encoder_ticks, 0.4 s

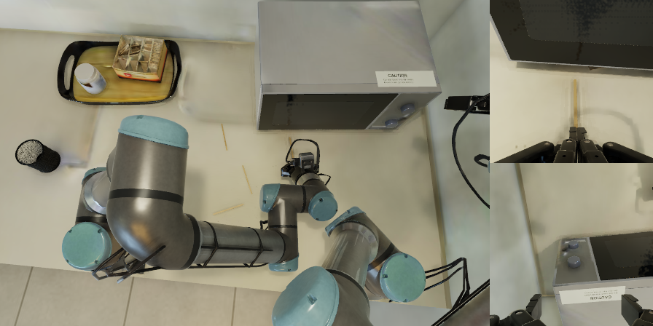R joints 45 -126 111 -96 -70 -41, 379 -462 428, 48 0 -88, 0 100 0, 88. L joints 4 -56 105 -132 -50 81, 346 -150 26, 63 13 -76, 20 -98 0, 3. Camera 11 9 1012, 30 1 -95, 9 -100 1
2560,614,3309,957,1252,1577,88,2099,1411,3238,545,1476,2967,3

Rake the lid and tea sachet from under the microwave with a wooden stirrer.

2560,614,3309,957,1252,1577,88,2125,1408,3272,463,1479,3044,0
